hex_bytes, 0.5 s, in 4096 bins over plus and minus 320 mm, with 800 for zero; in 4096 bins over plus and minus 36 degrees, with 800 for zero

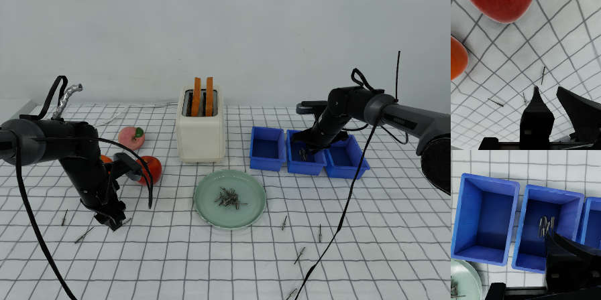R 254 461 518, -2 94 34, 100 0 8, 7. L -240 466 287, -1 100 -4, 76 -2 -65, 38. Camera 513, 1 67 74, 100 -2 0

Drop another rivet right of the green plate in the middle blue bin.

7087C46A07DD6FB8FAC897FE8018018008008009F6
